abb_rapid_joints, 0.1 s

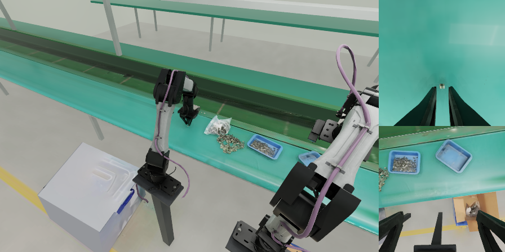R joints -14 74 91 -80 -7 -11, 271 -275 307, 48 1 -88, -2 -100 -2, 90. L joints 16 121 85 -53 0 12, 377 337 23, 1 0 -100, 6 -100 0, 15. Camera -301 -134 736, 62 42 -67, 57 -82 0
T_ROB_R: MoveAbsJ [-13.9,73.8,91.0,-79.6,-7.1,-10.8], vmax, fine, tool0;
T_ROB_R: g_MoveTo 89.6;
T_ROB_L: MoveAbsJ [15.9,121.3,84.9,-53.1,0.2,12.4], vmax, fine, tool0;
T_ROB_L: g_MoveTo 14.8;

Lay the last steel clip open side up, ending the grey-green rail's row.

T_ROB_L: MoveAbsJ [16.0,123.1,85.0,-53.1,0.2,11.6], vmax, fine, tool0;
T_ROB_L: g_MoveTo 14.4;
